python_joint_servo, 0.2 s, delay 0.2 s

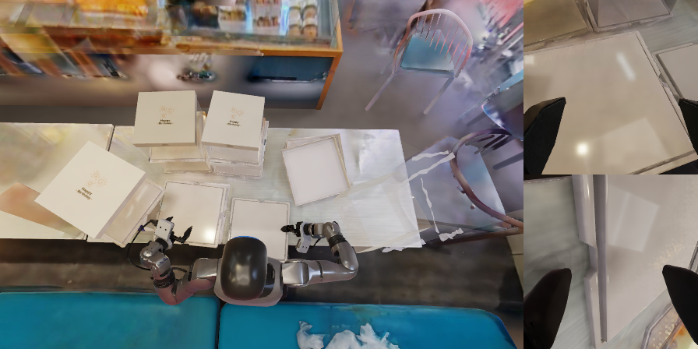R joints -13 -75 26 -4 -70 -57 -5, 166 -152 39, 4 65 -76, 6 75 66, 67. L joints 17 39 71 -48 -19 73 -79, 164 271 201, 75 -34 -57, -39 -92 4, 82. Camera 16 -30 1150, 35 0 -94, 2 -100 1
right.servo_j([-0.227, -1.307, 0.459, -0.073, -1.219, -0.992, -0.094])
right.gripper.move(0.067)
left.servo_j([0.304, 0.673, 1.243, -0.837, -0.324, 1.275, -1.378])
left.gripper.move(0.082)

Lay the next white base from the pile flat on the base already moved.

right.servo_j([-0.186, -1.511, 0.378, -0.240, -0.917, -0.968, 0.103])
right.gripper.move(0.075)
